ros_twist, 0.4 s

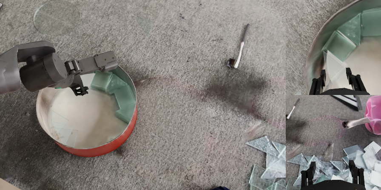R 476 -321 147, 79 23 -56, 27 -96 -2, 72. L 420 357 53, 42 9 -90, -60 -72 -35, 46. Camera 135 10 826, 38 20 -90, 46 -89 0

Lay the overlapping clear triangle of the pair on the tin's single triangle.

right_twist: {linear: {x: 0.000, y: 0.000, z: 0.000}, angular: {x: 0.00, y: 0.00, z: 0.00}}
right_gripper: {position: 0.072}
left_twist: {linear: {x: 0.007, y: 0.002, z: -0.041}, angular: {x: 0.00, y: -0.01, z: -0.02}}
left_gripper: {position: 0.058}
